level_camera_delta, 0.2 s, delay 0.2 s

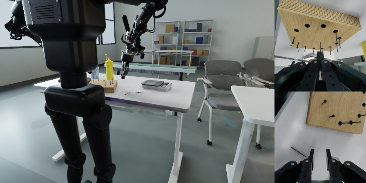R -95 224 1018, -26 92 28, -16 -33 93, 25. L -335 214 1093, 71 69 15, -24 4 97, 2. Camera 339, 0 31 95, 100 0 0

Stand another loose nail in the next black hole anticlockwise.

R535540487488424464501 L491534501504503503498
